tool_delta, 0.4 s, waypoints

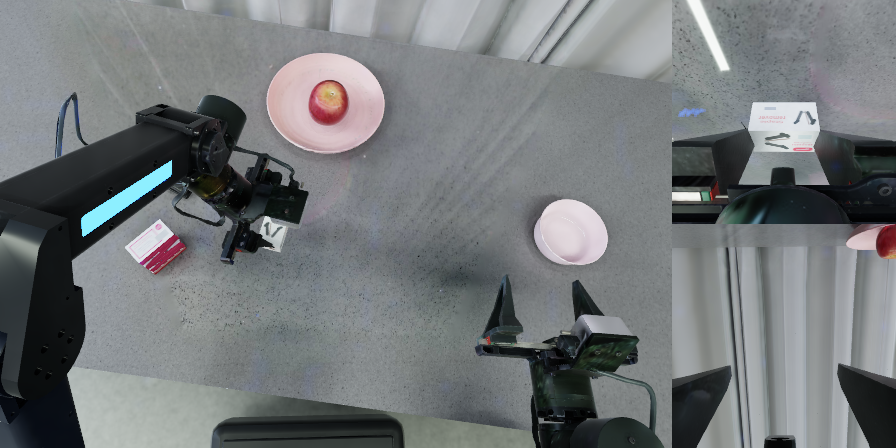R 277 484 94, 7 14 99, -100 -3 7, 85. L -59 625 211, 47 87 -14, 26 1 97, 54. Camera 715, 6 94 33, 100 -6 0

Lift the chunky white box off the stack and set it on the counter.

R500500500 L433545580488498480498
